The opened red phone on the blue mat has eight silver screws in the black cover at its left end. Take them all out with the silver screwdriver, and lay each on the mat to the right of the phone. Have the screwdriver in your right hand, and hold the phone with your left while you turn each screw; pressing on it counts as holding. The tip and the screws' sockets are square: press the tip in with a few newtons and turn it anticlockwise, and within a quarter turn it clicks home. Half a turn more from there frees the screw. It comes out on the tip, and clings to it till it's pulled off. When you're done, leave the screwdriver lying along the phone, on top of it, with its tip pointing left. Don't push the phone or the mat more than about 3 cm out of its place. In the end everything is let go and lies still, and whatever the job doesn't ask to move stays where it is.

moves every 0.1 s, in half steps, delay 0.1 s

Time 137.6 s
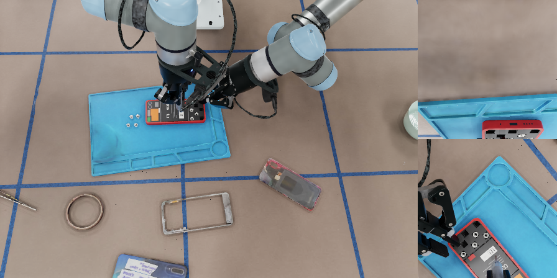C565 R493676362500600500436500424015 L502693373428570496505500400022

R558504511500516500490
R532502505500508500490
R516500503
R508500500
R506500500
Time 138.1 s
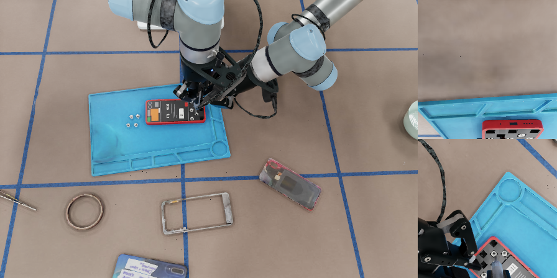C565 R500677363500600500430500428015 L501693373428570496505500400022

hold
hold
L500502500
R500502500 L500506500
L500508500
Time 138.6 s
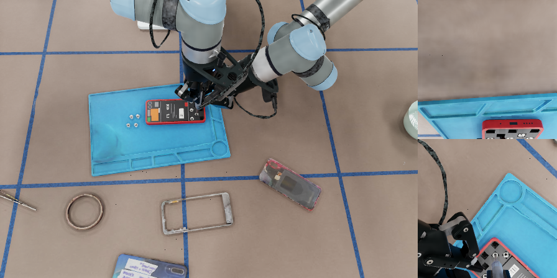C565 R501677363500600500430500428015 L501693373428570496505500400022

R498504500 L500510500
R498504500 L500510500
R498506500 L500510500
R498506500 L500508500
R496506500 L500508500
